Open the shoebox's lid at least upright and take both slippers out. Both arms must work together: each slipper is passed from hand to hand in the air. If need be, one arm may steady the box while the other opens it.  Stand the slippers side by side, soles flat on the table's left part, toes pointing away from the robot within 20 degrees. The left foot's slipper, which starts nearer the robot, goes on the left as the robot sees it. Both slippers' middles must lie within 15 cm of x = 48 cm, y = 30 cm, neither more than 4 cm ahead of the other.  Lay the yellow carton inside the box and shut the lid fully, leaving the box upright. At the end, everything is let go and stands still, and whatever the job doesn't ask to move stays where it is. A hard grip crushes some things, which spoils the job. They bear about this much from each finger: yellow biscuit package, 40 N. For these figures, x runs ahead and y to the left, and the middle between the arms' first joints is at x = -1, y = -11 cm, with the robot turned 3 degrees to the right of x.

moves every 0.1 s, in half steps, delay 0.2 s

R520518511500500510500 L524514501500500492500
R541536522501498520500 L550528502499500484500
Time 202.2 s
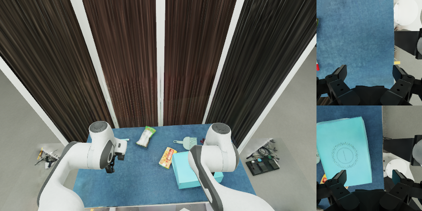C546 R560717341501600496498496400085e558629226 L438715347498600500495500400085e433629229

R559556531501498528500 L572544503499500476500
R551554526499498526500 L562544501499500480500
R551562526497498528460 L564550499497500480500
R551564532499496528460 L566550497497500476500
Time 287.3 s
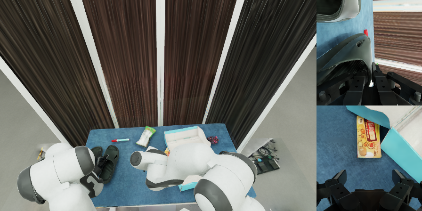C546 R495763365529591529586488451085e549629294 L407769384532533589505406534007e416635306

R502496498 L500496500
R504496498 L498496500
R504496500 L500496500
R504496500 L500496500
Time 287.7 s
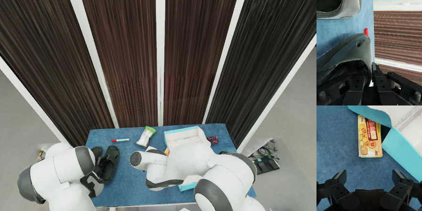C546 R495763365529591529586489451085e548629294 L407769384532533589504406534007e416635306

R504496500 L500496500
R504496498 L500496500
R504496498
R504496498
R504498498
R504500496
hold
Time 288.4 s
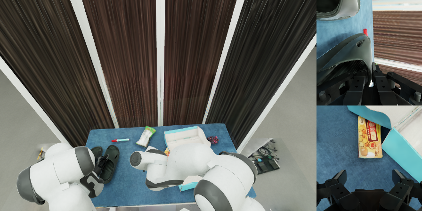C546 R495763365529591530586489451085e548628293 L407768384532533589504406533007e416634305

hold
hold
hold
hold
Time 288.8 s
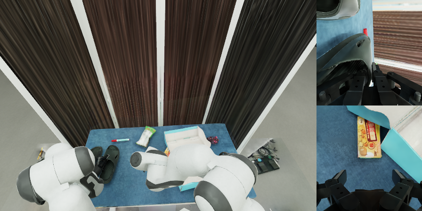C546 R495763364529591530587489451085e548628293 L407768384532533589504406533007e416634305

R509522518498500496500 L500516500498502502493
R520544537496500492500 L498530500
R520550541494500492500 L498534500
R522568549490500490500 L498540502
R520578555489498487500 L498542504
R512570549491498488500 L498536510
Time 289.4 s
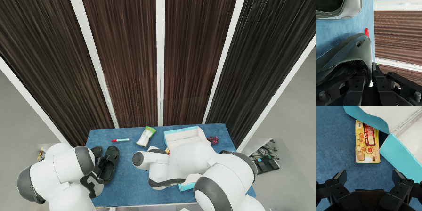C546 R499765368531590531587487452085e549630296 L407770383532534589505406534007e416635306

R506574544490498490500 L495528512
R504576540490498490500 L495522514
R499574532492498492500 L495516514498502502519
R495574524494500494500 L495514512494502504519
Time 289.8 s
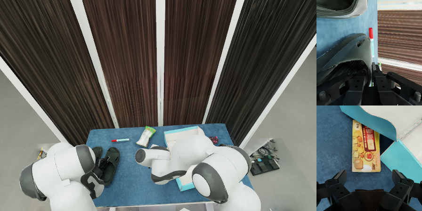C546 R503773373534590529586482453085e550635305 L408773382532535588505406535007e415636308

R499562512496500494500 L495514512490502506518
R506550504 L498514508486502505509
R508538502504502502500 L500512506488502503500
R508528504508502508500 L502508504490500502500
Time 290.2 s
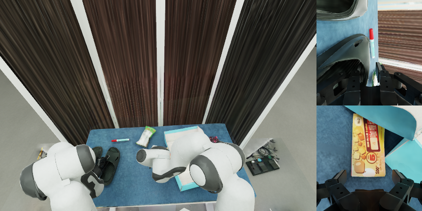C546 R504782375535590526587479455085e550640313 L407773383532536588506407536025e415637309

R504526502511500519500 L504508502492500500500
R504524498511500523500 L504508502492500500500
R506522496513500525500 L495500480492500500500
R510516498513502527500 L488490459494500500500
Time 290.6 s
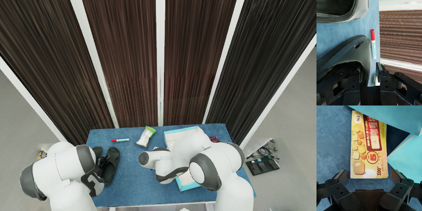C546 R505785376531590530587486454085e551642315 L407774383531538587508408537025e416636308

R510508500509502518500 L479478441
R508502500506502510500 L475470423
R506498502504500504460 L474462415
R502496504502500502460 L474454413
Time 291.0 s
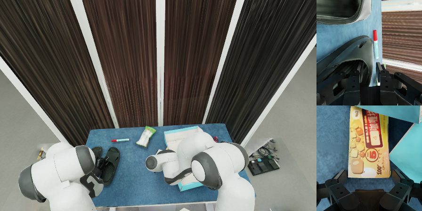C546 R505788375520592535588498453085e553641315 L405774380531540586509409540025e416635306

R502496504502500500460 L481432423
R504498504502500500460 L487414435
R504502502500500500460 L494424454
R504502504500500500460 L501412470
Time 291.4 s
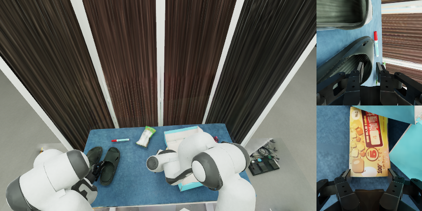C546 R505788375519592536588500453064e553641314 L400769370531541586509409541025e415630297

R502502504500500500460 L507406478
R502502504 L509398484
L509418484
R486500489 L511444484
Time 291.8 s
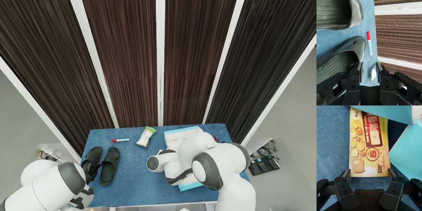C546 R506788375519591536588500453064e553641314 L399758367531541586509409541025e419625283

R475500477 L515474483
R458500454 L515494483
R447498436 L513502485496504496500
R443500423 L507502488
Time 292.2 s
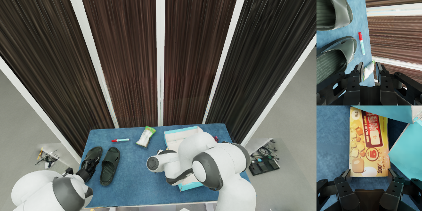C546 R505788374519592536588500453064e553641314 L399749367530540587509408539025e423622271

R447500422 L500500494
R457500428 L496496496
R474500447500504494490 L496496498
R482500455500504494490
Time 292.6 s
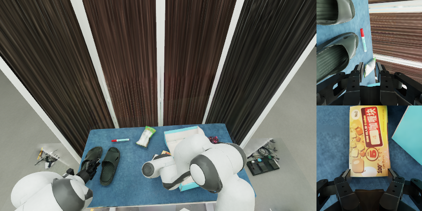C546 R497788366516592536589502455065e550640313 L401749365532541585508409541025e424622270

R486500459498506494490
R486500459498506496490
R486500461498506496490
R488500461498504496490
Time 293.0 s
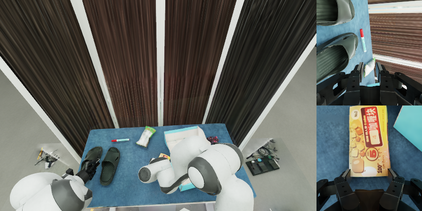C546 R493788361516591537589502455065e548639312 L400749365532541586508409540025e424622270

R488500463498504494490
R490500463498504494490
R490500463498504494490
R491500468498506496490
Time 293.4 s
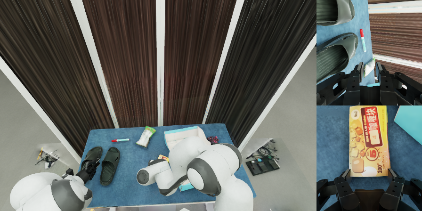C546 R491788358516591537589502455065e547639311 L400749365532541586508409540025e424622270

R495500474498506496490
R499500478498506496490
R501500480498504494490
R501500482498504494490
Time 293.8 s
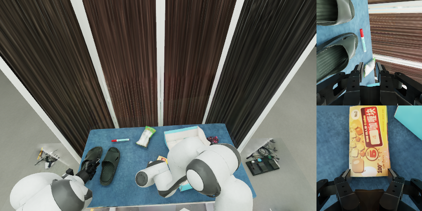C546 R490788356516591537589502455065e546639311 L400749365532541586508409540025e424622270

R501500482498504494490
R501500484
R501500488
R502498494
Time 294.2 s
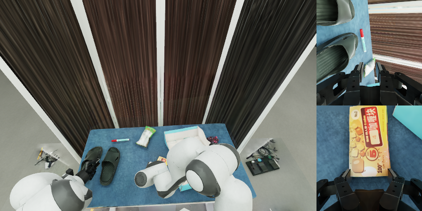C546 R490788355518591536588501453065e545639310 L400749365532541586508409540025e424622270

hold
R502498504
R502498504
R502498504
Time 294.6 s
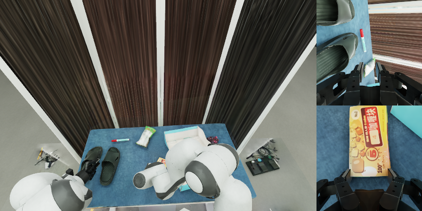C546 R490788353519591536588500453065e545639310 L400749365532541586508409540025e424622270

R502498504
R502500504
R502498504
R502500504
R502500504
R500500504
R500500504
R500500506500500502520
R502500506500500502520 L500502500
R509500522500500502520
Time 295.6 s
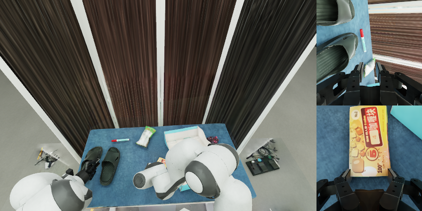C546 R490788354520591536588499453065e545639310 L400749365532541586508409540025e424622270

R516500537500500502514
R522500549500498502505
R522502555
R520504555
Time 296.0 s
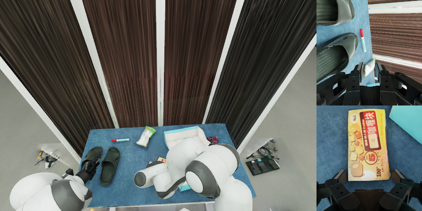C546 R492787356521591536588499453085e545638310 L400749365532541586508409540025e424622270

R516506555498498506500
R504508538498498508500
R495510522498496508500
R488512507498496508460
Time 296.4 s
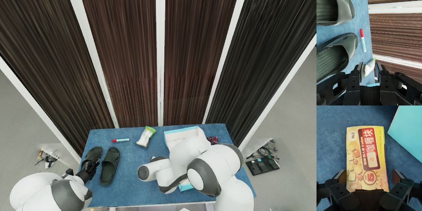C546 R497786364522590537588498452085e547639310 L400749365532541586508409540025e424622270

R486514501498496508460
R486514501498496508460
R488514501498496506460
R488516499498496506460
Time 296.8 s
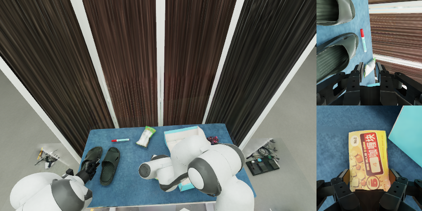C546 R498786366522591537588498452069e548639311 L400749365532541586507409541025e424622270

R490516500498498506460
R490516500498498506460
R492516498
R492516498
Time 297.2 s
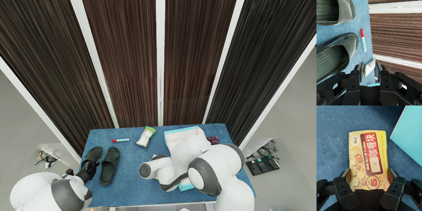C546 R497786366520591537588499453066e548639311 L400749365532541586507409541025e424622270

R492516498
R494516498
R494516498
R494516498
R489498485
R483480475
R481450473
R485420471
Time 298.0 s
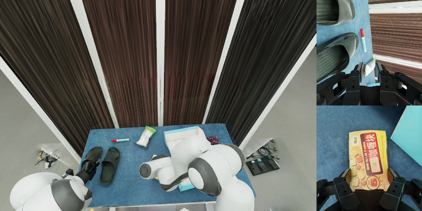C546 R497786366519591537589500454066e548638310 L400749365532541586507409541025e424622270

R493394478
R505404484
R515384485504502496490 L523462517502500502475
R521366481504502496490 L547426532502500502475
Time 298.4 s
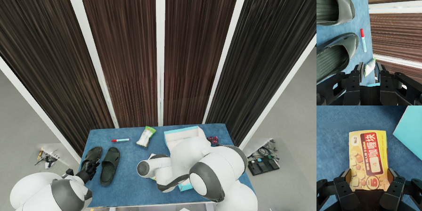C546 R493781364517592534589501454066e548636306 L400749365532541586508409541025e424622270

R539368482504508496490 L562420541506508506478
R559372487506512494490 L570424539508512510487
R573392485508514494490 L567442529510512510500
R565424483506510494490 L549468514506506508500
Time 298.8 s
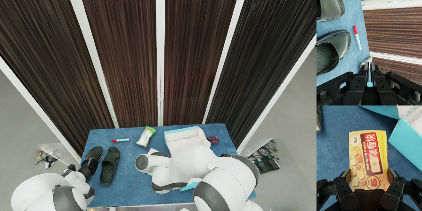C546 R492763363517593533588501452066e548627289 L405742370535539585512408537003e427622265

R565452483506512496490 L540486506504506508500
R563472485504512496490 L532496501504506510500
R563484487502514498490 L530500501504506510499
R556488491502514500490 L528500501504506508499
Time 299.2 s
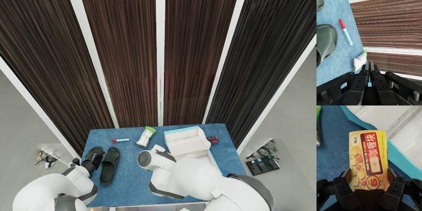C546 R499753363520592534586500448066e546623273 L412737373539536585518407532001e429621261

R546488492502512500490 L526500501504506506499
R538488492502510500490 L524500501504504506499
R533488489502508500490 L522500503504504504499
R531488489502508500490 L522500503
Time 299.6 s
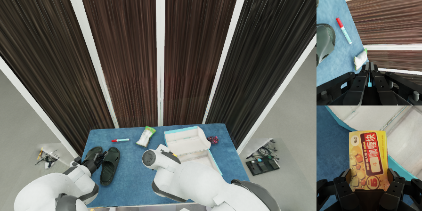C546 R507752363523592533582500443066e546623268 L415737374541537583524407529001e429621261

R530488491502508500490 L522500503502504502499
R530486491502508500490 L522502503502504502499
R524488491 L520502503
R518488491 L518502503
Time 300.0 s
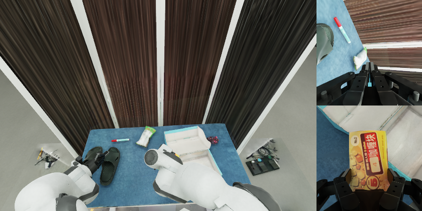C546 R510751363524592532580500440066e546622267 L416736374542536583527407527001e429621261

R512490491 L514502503
R510490490 L512502501
R508492490 L512502501
R508492490 L512502501
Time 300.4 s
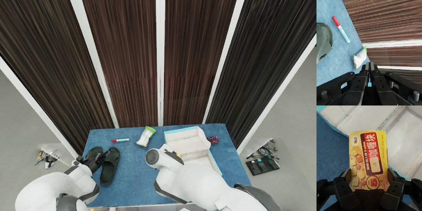C546 R511751363524591532580500439066e546622266 L417736374543536583528407526001e429621261

R508492492 L510502500
R506494494 L508502500
R502496496 L504502500
hold
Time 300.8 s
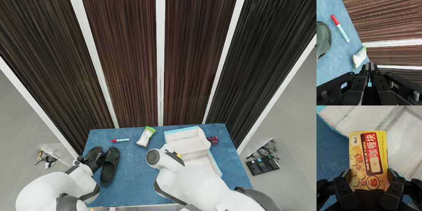C546 R512750362525591532579500439066e546622264 L418736375544536583528407526001e429621261

hold
R496502498
R496502500
R496502500
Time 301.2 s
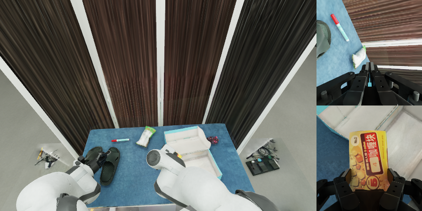C546 R513749362525591533579501438066e546622262 L419736375543536583527407526001e429621261

R496502500
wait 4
R530502501498508500490 L514498505506508506499
R560502503498516500490 L528498511509516512499
R588502504498522500490 L539498516513522515499
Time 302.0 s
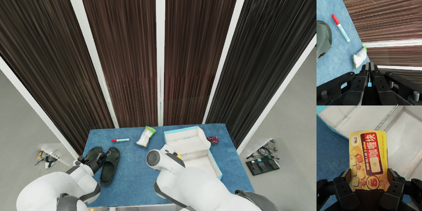C546 R513750362525591533579501438066e546622262 L419737374543536583528408526001e429621261

R578498503500518498490 L531496515512518511499
R584494502500520498490 L533498518514520511499
R588492500502520498490 L535498522514522511499
R600490500502524498490 L541500524515526513499
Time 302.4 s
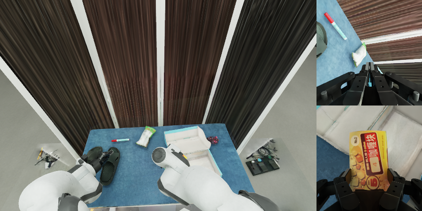C546 R522751362527592529573500431066e547622262 L423737375547536581537409519001e429621262

R582490500502518498490 L533500521512520509499
R584490500502520498490 L533502521512522511499
R586492500502520498490 L535502524512524511499
R598492498502524498490 L543502524513528513499
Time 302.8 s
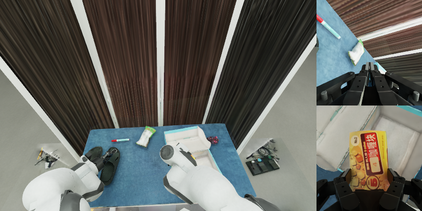C546 R534750363530592526565500424066e547622260 L428736377552534579544411510001e429621264

R580494498502520498490 L533502520512524509499
R578510497502518498490 L537504520512526511499
R576528497502518496490 L541504520513528515499
R576538499502518496490 L543504520513530515499
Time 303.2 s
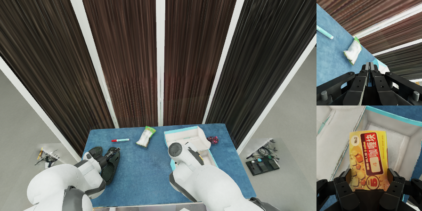C546 R544750363532592523557500418066e548622260 L433736379556533576550414501001e429621267

R558564501502514498490 L549504522513534517499
R534586504500510500490 L551504522513534517499
R514594503 L547506522513534515499
R500604504 L549506522513534517499
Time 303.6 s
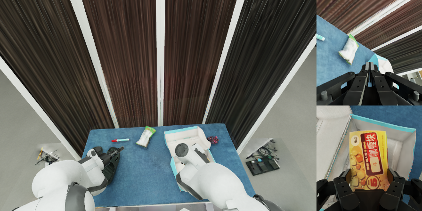C546 R556755363536591520550500413066e549622264 L440736382562534571558419488001e429622270

R493606512 L549506522515534517499
R491600516 L547506522513532517499
R489604520 L555506524515536519499
R493606520 L561508527517540521499
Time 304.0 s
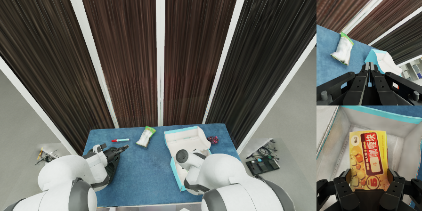C546 R558768361537591520549499413066e555623278 L447736385568535565563427474001e430622274

R499596518 L565510529519544525499
R505586518 L567512531519546527499
R505562518 L567514531521546527499
R505538518 L565514533521544529499
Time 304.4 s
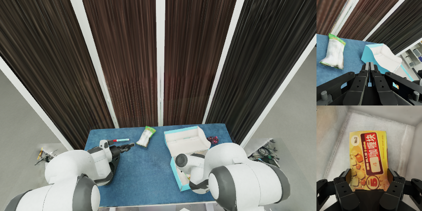C546 R556780361534592519549500413066e563628293 L457735388574537556564437456001e431622278

R505522518504500496519 L563516533519544529499
R507512516504500494519 L563518533519542531499
R507512512504500494519 L563518533519542531499
R507512512504500494513 L561518535521542531499
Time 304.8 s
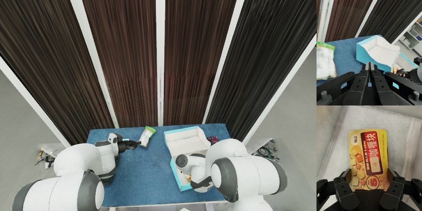C546 R556785361533593518548500412069e567631299 L468735391579542544561452436001e433623283

R506482508 L557518533519542529499
R504450504 L551518532517538529499
R502432502 L539520530513532525499
R502406498 L537520528513530523499
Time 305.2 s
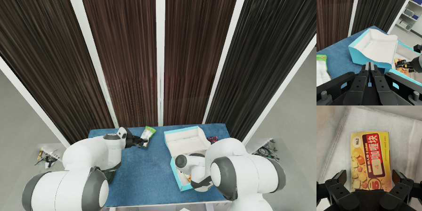C546 R556786363535592519548500412085e566631300 L478735395581549534552469421001e435624287

R500390492 L539520528513532523499
R503394484 L533520525513528521499
R507390480 L537518528513530523499
R509394478 L535518528513530523499
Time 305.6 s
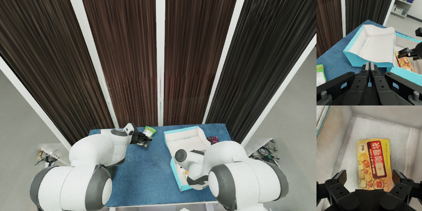C546 R556776366535592518547499412085e562627292 L485735398579555527543480412001e437625290

R507402476 L533518527511528523499
R507426478 L521518523507520516499
R509438476 L515520521505518514499
R513448477 L511520519505516512499
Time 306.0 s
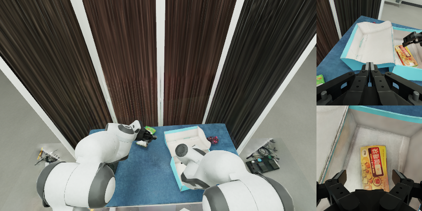C546 R556764366535592518547500412085e555623279 L491735400577560521534490406001e438626293

R513454479 L509520516505516512499
R515456481 L507518516503514512499
R513462481 L505518514504512510499
R513466481 L503518514502510510499
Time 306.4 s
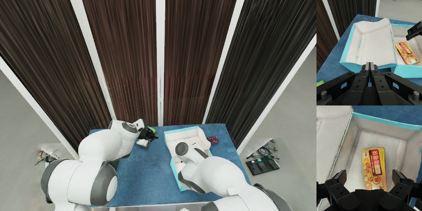C546 R555756366535592520548501412085e551622269 L495736401576563518527496404001e440627295

R511468478 L501518514502510510499
R511470478 L501518514502510510499
R511470480 L501516514502510510499
R511474480 L499516512500508508499
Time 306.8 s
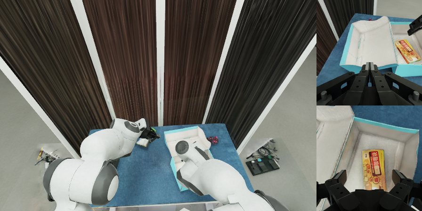C546 R555753366535591520548501412085e550622265 L497736402575564517524498403001e440628296

R511480480 L495516512500506506499
R511486480 L494518510498504506499
R511490480 L492518510498504506499
R511492480 L492518508498504506499
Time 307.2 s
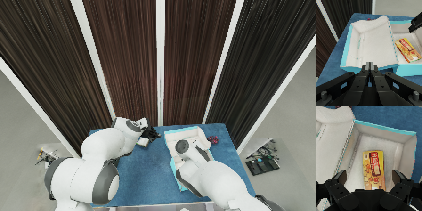C546 R555750366536591520548501412085e549622262 L498736403574565516521500402001e441628297

R509492482 L492516508498504506499
R507492488 L492514508
R502494494 L494510508
L494504506
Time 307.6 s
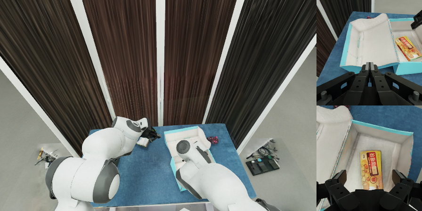C546 R556750364535591520548500412085e549622260 L498737403573566515520501402001e441628297

L494500504
R500504502 L494496500
R500504502 L496496498
R500504502 L498496496
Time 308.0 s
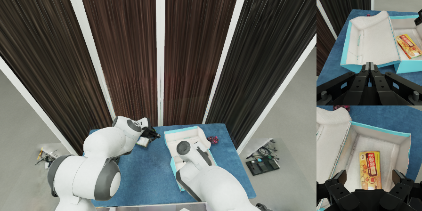C546 R557749363536591520548500413085e548622258 L498738404572568514519501402001e441629299

R498504502 L500496496
R498504502 L500496496
R498504502 L500496496
R498504502 L500496496
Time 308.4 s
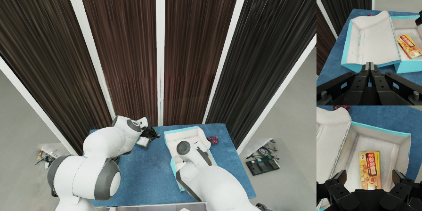C546 R557749363536591520548500412085e548622258 L497738404572568515520500402001e441629299

R498504502 L500496496
R498504502 L500496496
R500502504 L500496496
R500502504 L500496496
R500500504 L500496496
R500498506 L500498496
R500498506 L500500496
